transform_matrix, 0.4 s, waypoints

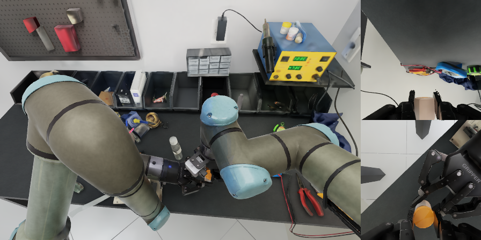R 330 -44 170, -1 0 -100, 71 71 0, 32. L 329 -41 124, 0 -95 -31, 100 1 0, 30. Camera 77 -3 761, 63 10 -77, 9 -99 -6
right matrix: -0.706 0.709 -0.007 0.330 0.709 0.706 0.005 -0.044 0.008 -0.001 -1.000 0.170; gripper: 0.032
left matrix: -0.002 1.000 0.005 0.329 0.313 0.005 -0.950 -0.041 -0.950 -0.001 -0.313 0.124; gripper: 0.030

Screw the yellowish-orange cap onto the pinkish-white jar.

right matrix: -0.705 0.709 -0.006 0.330 0.709 0.705 0.004 -0.044 0.008 -0.001 -1.000 0.166; gripper: 0.000
left matrix: -0.003 1.000 0.006 0.329 0.314 0.006 -0.950 -0.041 -0.950 -0.001 -0.314 0.124; gripper: 0.000
